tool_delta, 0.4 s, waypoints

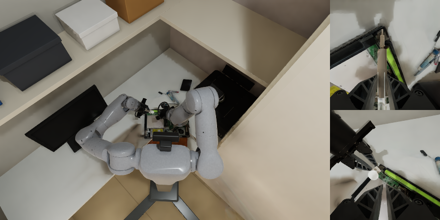R -33 1145 592, -48 71 52, 79 9 60, 4. L -110 1220 631, 48 86 17, 33 -36 87, 13. Camera 1317, 0 88 47, 100 0 0

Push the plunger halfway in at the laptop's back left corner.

R491488521501499500499 L489503505499498500487
